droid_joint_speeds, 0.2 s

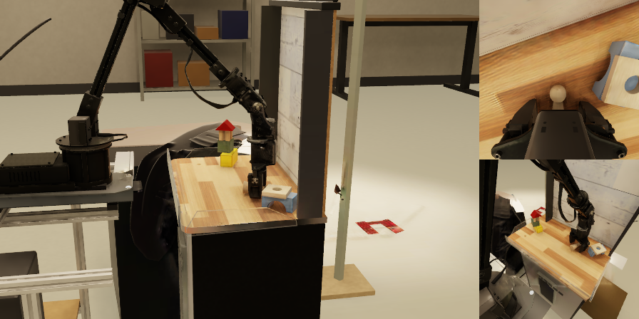R joints -8 24 21 4 43 8, 322 -44 16, 2 0 -100, -32 -95 -1, 55. Camera 106 -993 375, 18 94 -30, 98 -18 0

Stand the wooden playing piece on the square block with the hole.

[0.03, 0.00, 0.00, -0.06, 0.00, 0.08, 0.07]
